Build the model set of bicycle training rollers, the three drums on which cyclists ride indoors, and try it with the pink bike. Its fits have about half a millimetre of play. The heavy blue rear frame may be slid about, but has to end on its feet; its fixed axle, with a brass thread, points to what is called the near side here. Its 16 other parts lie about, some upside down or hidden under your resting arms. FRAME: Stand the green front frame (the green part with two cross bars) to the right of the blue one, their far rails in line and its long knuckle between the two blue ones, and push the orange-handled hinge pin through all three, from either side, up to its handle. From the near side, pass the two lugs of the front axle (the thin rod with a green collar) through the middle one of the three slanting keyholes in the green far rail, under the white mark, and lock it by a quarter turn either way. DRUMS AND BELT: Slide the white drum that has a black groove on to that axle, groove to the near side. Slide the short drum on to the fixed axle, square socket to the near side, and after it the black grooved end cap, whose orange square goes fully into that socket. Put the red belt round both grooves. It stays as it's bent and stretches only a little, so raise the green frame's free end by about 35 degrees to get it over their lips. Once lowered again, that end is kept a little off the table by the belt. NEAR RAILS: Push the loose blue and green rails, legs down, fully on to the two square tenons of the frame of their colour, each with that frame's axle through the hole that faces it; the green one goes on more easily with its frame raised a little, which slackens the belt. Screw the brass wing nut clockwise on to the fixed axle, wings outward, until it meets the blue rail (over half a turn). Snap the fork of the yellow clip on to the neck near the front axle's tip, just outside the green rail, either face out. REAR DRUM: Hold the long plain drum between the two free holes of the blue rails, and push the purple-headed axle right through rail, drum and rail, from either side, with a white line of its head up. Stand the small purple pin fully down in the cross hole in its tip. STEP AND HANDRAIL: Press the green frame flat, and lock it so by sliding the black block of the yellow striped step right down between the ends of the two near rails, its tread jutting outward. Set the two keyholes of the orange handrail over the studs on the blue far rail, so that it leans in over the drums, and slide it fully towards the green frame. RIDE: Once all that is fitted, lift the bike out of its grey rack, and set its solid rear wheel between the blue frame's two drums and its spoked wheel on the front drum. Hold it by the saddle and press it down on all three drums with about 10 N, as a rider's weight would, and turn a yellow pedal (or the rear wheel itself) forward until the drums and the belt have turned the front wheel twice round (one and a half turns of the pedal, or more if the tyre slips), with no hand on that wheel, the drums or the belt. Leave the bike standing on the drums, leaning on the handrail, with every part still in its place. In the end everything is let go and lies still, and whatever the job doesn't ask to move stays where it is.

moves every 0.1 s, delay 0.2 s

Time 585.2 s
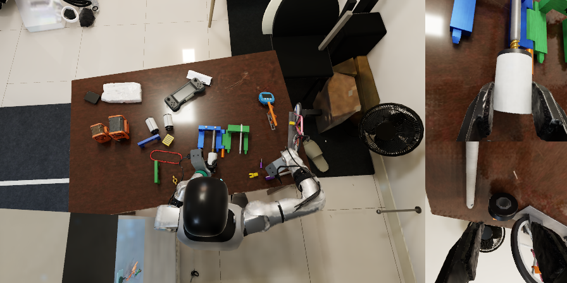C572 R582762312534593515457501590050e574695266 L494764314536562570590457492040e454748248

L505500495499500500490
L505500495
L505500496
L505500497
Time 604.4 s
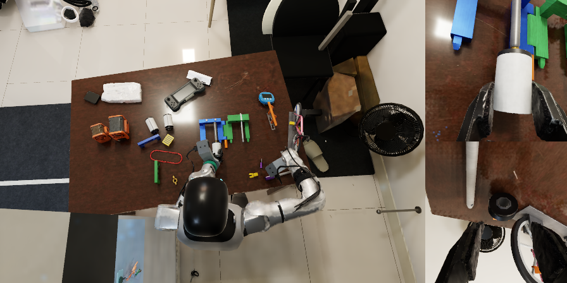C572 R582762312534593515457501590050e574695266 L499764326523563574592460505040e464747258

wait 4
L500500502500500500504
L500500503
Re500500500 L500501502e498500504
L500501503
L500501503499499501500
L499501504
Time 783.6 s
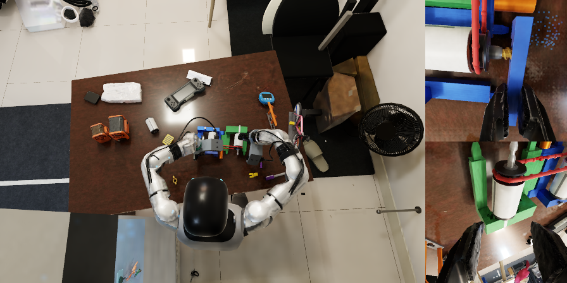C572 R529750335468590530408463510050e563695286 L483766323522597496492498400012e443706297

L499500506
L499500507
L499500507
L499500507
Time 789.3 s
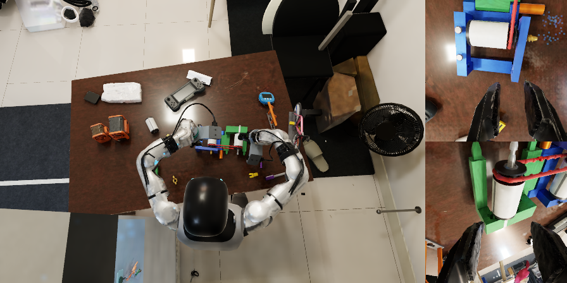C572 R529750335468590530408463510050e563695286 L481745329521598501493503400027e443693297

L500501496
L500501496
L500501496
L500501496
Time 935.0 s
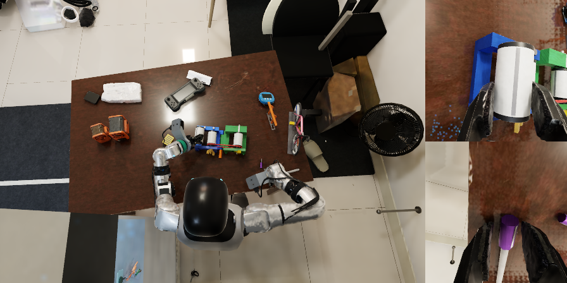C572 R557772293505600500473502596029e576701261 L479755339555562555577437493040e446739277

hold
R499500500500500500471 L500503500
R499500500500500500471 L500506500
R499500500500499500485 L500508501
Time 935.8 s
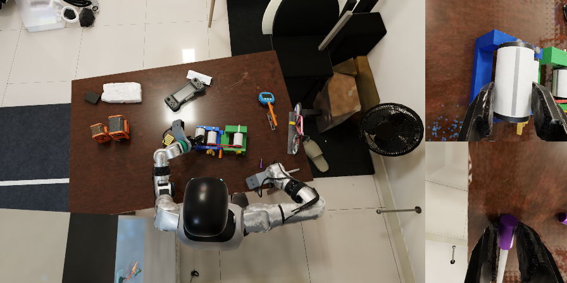C572 R557773293505600500474502596017e576701261 L480757339556562555577437493040e446739276

L498509501
L499510501
L499511500
L499510501
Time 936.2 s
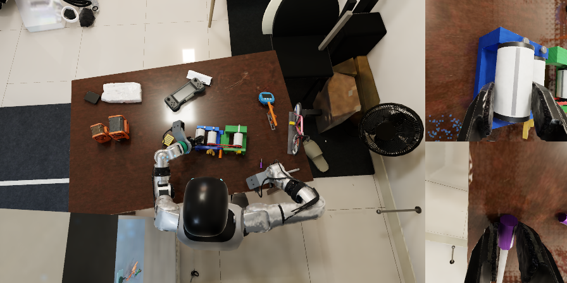C572 R557773293505600500473502596017e576701261 L480760339556561555577436493040e445740275

L498513500
L497516499498499503490
L497515498498499503490
L495513498497498504490
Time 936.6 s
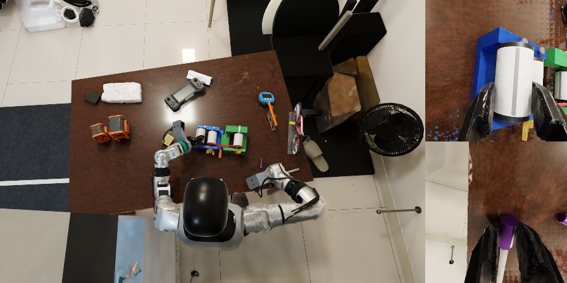C572 R557773293505600500473501596017e576701261 L481760339559558556575434490040e445740275

L495513498497498504490
L494512498497498504490
L494512498497498504490
L494512498497498504490
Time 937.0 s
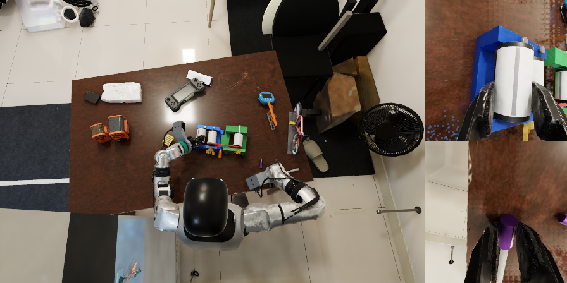C572 R557773293505600500473501596017e576701261 L481760340559558556574434490039e445740275

L494512498497498504490
L494512497497498504490
L494511498496498504490
L494511498496498504490
L495512497496499504490
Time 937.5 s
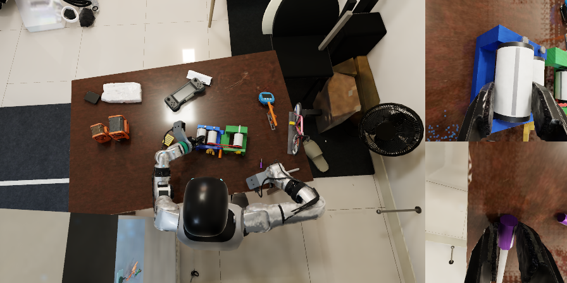C572 R557773293505600500473501596017e576701261 L481761340559558556575434490039e445740275

L495511497497498503490
L495511497497498503490
L495511497497499503490
L494511497497499504490
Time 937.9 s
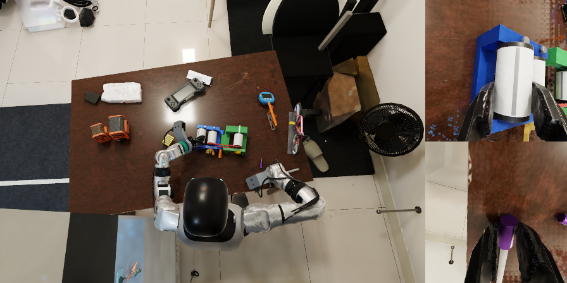C572 R557773293505600500473501596017e576701261 L481761340559558556575434490039e445740275

L495511497497499504490
L495510497497499504490
L494510497497499504490
L494510497497499504490
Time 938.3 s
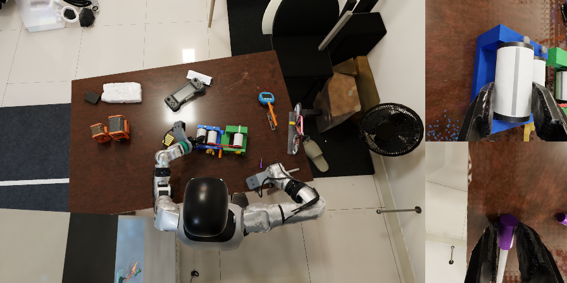C572 R557773293505600500473501596017e576701261 L481761340559559556575434491039e445740275

L494510497497499504490
L494510497497499504490
L495510497497499504490
L495510497497499504490
L495509498498499503490
L495509498498499503490
L495508497498499503490
L495508497498499503490
L495507497498499502490
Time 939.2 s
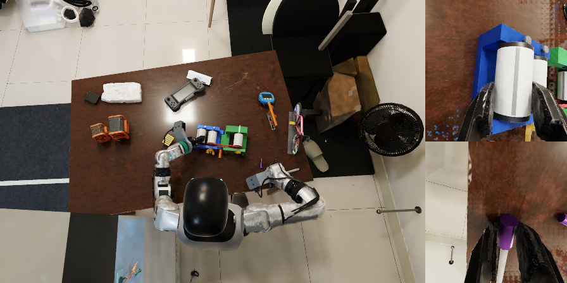C572 R557773293505600500473501596017e576701261 L481761340558559556575435491039e445740275

L495507497498499502490
L496507497498499502490
L496507498498499502490
L495507498498499502490
L496507497498499502490
L496507497498499502490
L495507497498499503490
L496507497498499503490
L496507497498499502490
L496507497
L496507497
R499489501 L496506499
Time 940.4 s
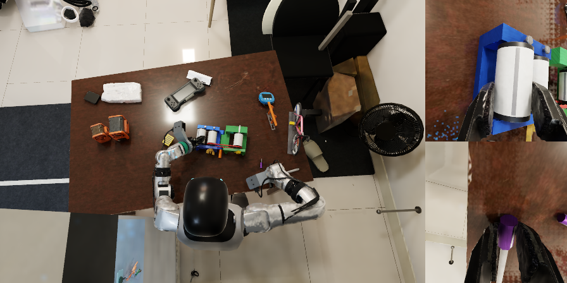C572 R557773293505600500473501596017e576700261 L481762340558559556576435491039e445740275

R498478501 L497505500499499502490
R486470504501494503490 L498504500
R476469507501490507490 L498503501500499503490
R474475507501489507490 L498503501
R473476507501489508490 L498503501
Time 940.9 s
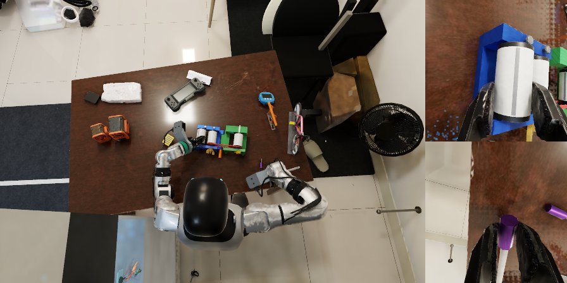C572 R553764295501600501468499595017e576696261 L481762340557560556576435491039e445740275

R471475508501488508490 L498503501
R472477508501488508490 L498503501
R470479506501487508490 L498503501
R467479506502486509490 L498503500
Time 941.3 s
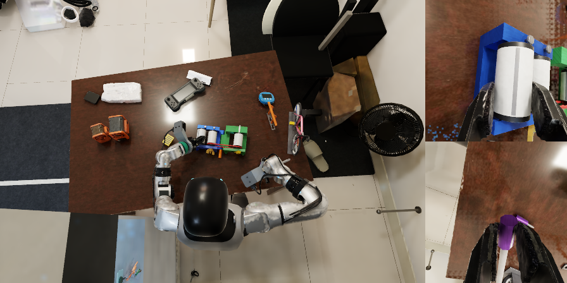C572 R544756298491600502456494589017e575695263 L481762340557560556576436491039e445740275

R471482505502488508490 L498502500
R470484504503488508490 L498502500
R466484503504487508490 L498503500
R470487502504489507490 L498503500
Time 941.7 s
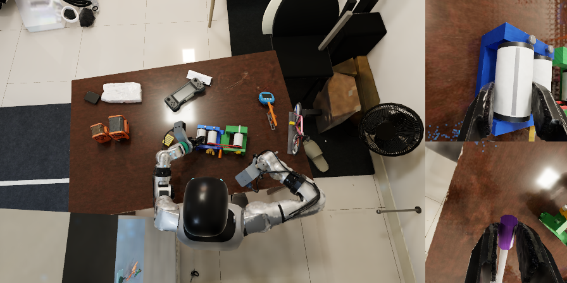C572 R534750299482598501444489582017e574697267 L481762340556560556577436491039e445740275

R470489500505489507490 L497503500
R466491500506487508490 L497503500
R471492501506489506490 L497503500
R471494501507489506490 L497503500
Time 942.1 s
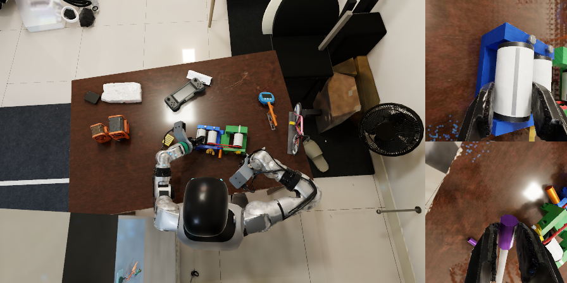C572 R523747299473596502435480573017e573700271 L481762340557560556576436491039e445740275

R467495499508488507490 L497504500
R471496499507490506490 L497504500
R471496499507490506490 L497504499
R467497499508488507490 L497504499
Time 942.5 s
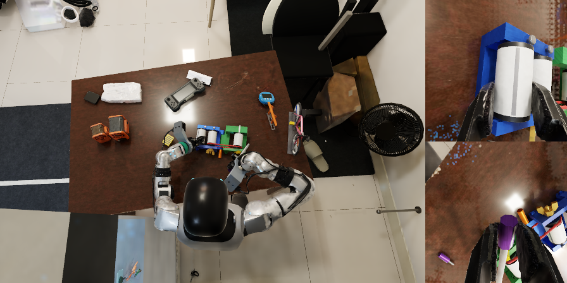C572 R511745299463593504427469561017e569704276 L481763340557560556576436491039e445740275

R471497499507489506490 L497504499
R471499498508490506490e486504515 L496504499
R466500497509488506490e482506517 L496504499
R470500496508489505490 L496504499
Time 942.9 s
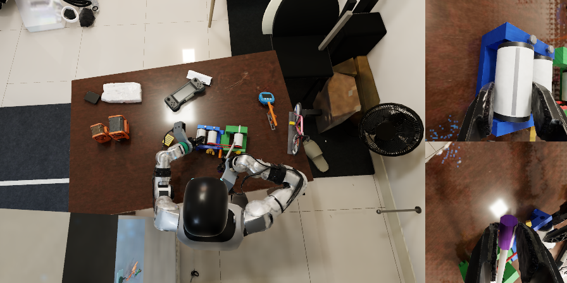C572 R500744298455589505423458548017e564708282 L481763340557559557576436491039e445740274

R471506495508490504490 L496504499
R470510494509490504490 L496504499
R475507495508491504490 L496504499
R480511495508493502490 L496504499
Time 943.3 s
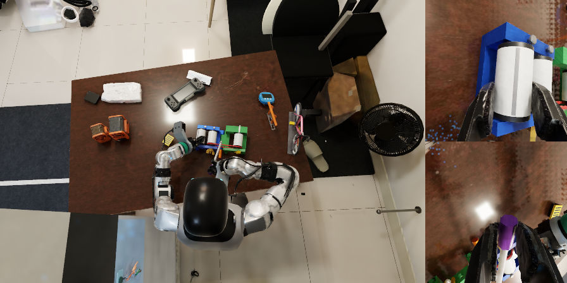C572 R488746295448585505420450533017e558711286 L481763340557559557576436491039e445740274

R478516493509493501490 L496504499
R475522488509492500490 L497503499
R481524490509494498490 L497503499
R489516494507497499490 L497503499
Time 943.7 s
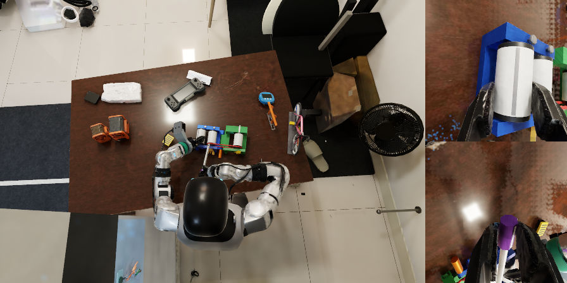C572 R480752292446584506418446522017e552716289 L481763340557559557576436491039e445740274

R491514494506497499490 L497503499
R490513493505497499490 L497503499
R489513492505496500490 L497503499
R492511495504497500490 L497503499
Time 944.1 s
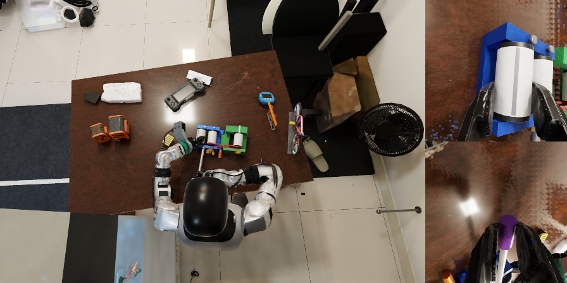C572 R476758289448585509416447515017e547720289 L480763340557559557576436491039e445740274

R493509496504498500490 L497503499
R493506496503498500490 L497503499
R494505496503498501490 L497503499
R495504497502498501490 L497503499
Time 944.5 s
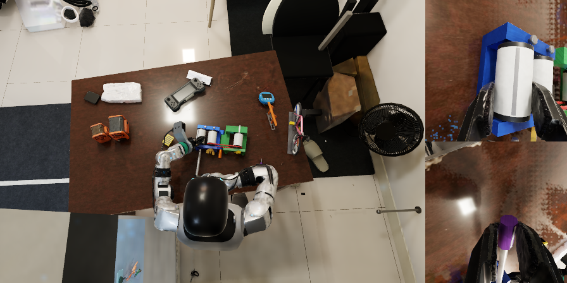C572 R475762287449586510415448512017e544722289 L480763340557560557576436491039e445740274

R495503497 L497503499
R496503498 L497503499
R497503498 L497503499
R497502498 L497503499
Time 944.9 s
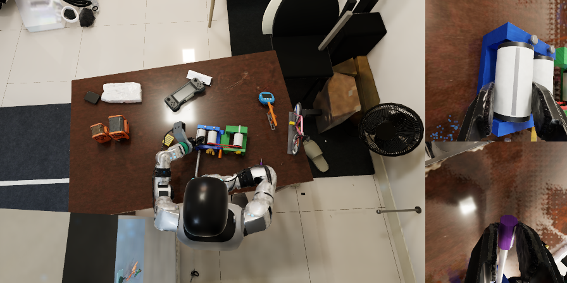C572 R474765287450586511415449512017e543723289 L480763340557560557576436491039e445740274

R497500498 L498503499
R497499498 L498503499
R497498498 L498502499
R497498498 L498502499
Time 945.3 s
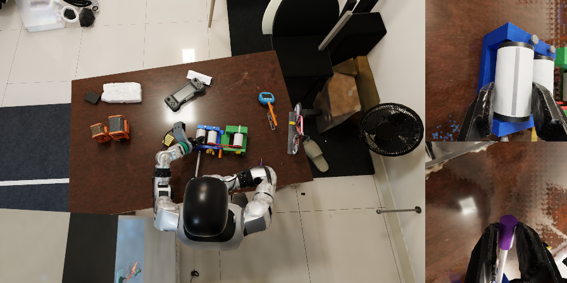C572 R474766287450586511415449512017e543724288 L480763340557560557576436491039e445740274

R496497498 L498502499
R497497498 L498502499
R497498498 L498502499
R497498498 L498502499
R497497498 L498502499
R497497499 L499502499
R497497499 L499501499
R497497498 L499501500
R497497498
R496497498
R496497498
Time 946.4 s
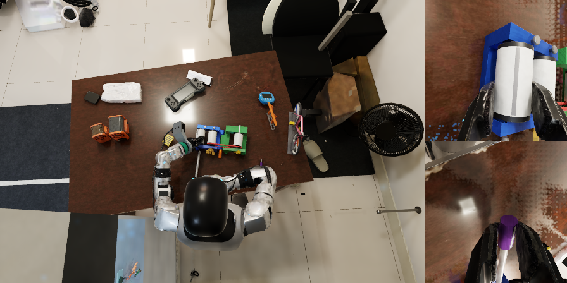C572 R474766287450586511415448511017e543724288 L480764340556560557577437492039e445740274

R497497499 L504497499
R497498499 L506495500501502497490
R497497498 L505496500501502498490
R497497500 L505496500501502498490
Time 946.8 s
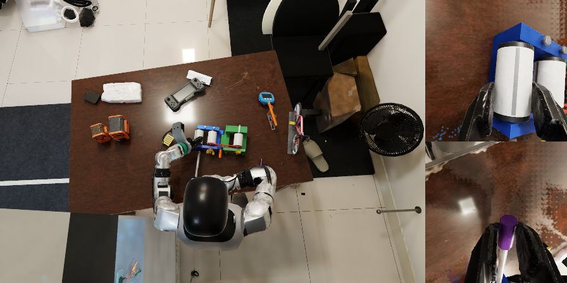C572 R474766287450586511415449511017e543724288 L478765340553563557579439494039e445740274

R497497501 L506495500501502498490
R496497501502499502490 L506495500501502497490
R496496502 L506495500501503497490
R496496503 L506495500501503497490
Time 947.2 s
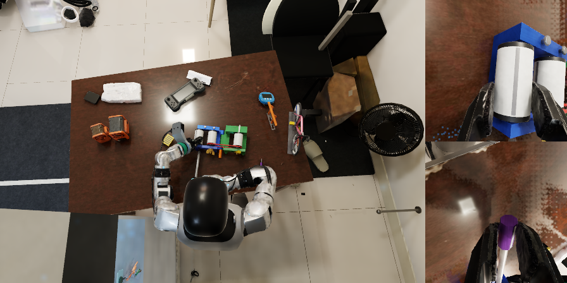C572 R474766287450586511415448511017e543724288 L478765340553563557579439494039e444740274

R496496503502500502490 L507495500501503498490
R496496503 L507495500501502498490
R496495502 L507495500501502498490
R496495501 L507495500501502498490
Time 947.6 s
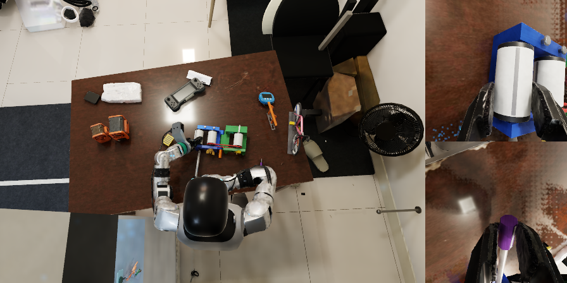C572 R474766288450586512415448511017e543724288 L478765340554562557578438493039e444740274

R496496501 L507495500501502498490
R496496500 L507495500501502498490
R496496500 L507495500501502498490
R496496500 L507495500501502498490
R496496500 L507495500501502498490
R496496500 L507495500501502497490
R497496501 L506495500501502497490
R498497500 L505496500501502498490
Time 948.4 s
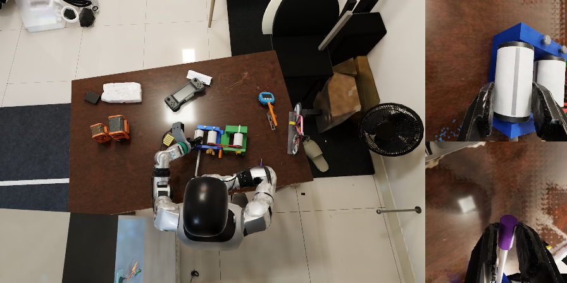C572 R474766288449585512415448512017e543724288 L478765340554563556579438493039e444740274

R498497500 L505496500
R499498500 L504496501
R499498500 L504496501
R499498500 L504496501
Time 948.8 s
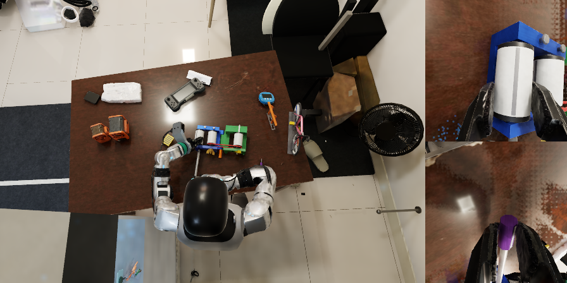C572 R474766288449585513416447511017e543724289 L478765339555562556578438493039e444740274

R499498499 L504496501
R499498499 L504496501
L504496501
L504496501
L503496501
L502496501
L502497501
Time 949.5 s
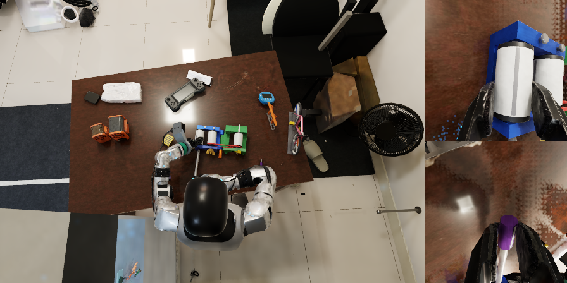C572 R473765288448585513416447511017e543724289 L479765339555562556578438492039e444740274

L502497501
L501497501
L501497501
L501497501
